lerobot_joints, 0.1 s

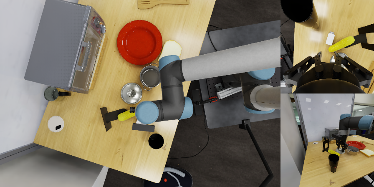R joints -183 -75 105 -121 -88 -77, 556 118 104, 1 4 -100, 97 -26 0, 46. Camera 569 70 921, -1 -5 -100, -99 15 0
{"j1.pos": -182.6, "j2.pos": -75.2, "j3.pos": 105.3, "j4.pos": -120.6, "j5.pos": -87.8, "j6.pos": -77.5, "grip.pos": 54}

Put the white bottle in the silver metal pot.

{"j1.pos": -177.4, "j2.pos": -70.8, "j3.pos": 99.8, "j4.pos": -120.1, "j5.pos": -87.5, "j6.pos": -60.7, "grip.pos": 54}
